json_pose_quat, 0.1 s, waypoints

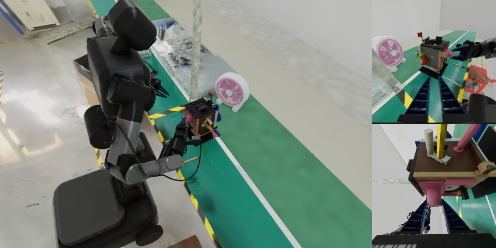R 259 -95 169, 64 77 3, 2 2 -100, 36. L 236 111 201, 55 -79 -27, -81 -58 2, 18. Camera -130 -892 1081, 31 62 -73, 90 -43 1
{"right": {"position": [0.259, -0.095, 0.169], "rotation": [0.673, -0.656, 0.235, -0.248], "gripper": 0.036}, "left": {"position": [0.236, 0.111, 0.201], "rotation": [0.283, 0.712, -0.360, 0.533], "gripper": 0.018}}

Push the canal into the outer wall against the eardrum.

{"right": {"position": [0.259, -0.095, 0.163], "rotation": [0.671, -0.658, 0.238, -0.245], "gripper": 0.000}, "left": {"position": [0.234, 0.112, 0.199], "rotation": [0.283, 0.714, -0.360, 0.530], "gripper": 0.019}}
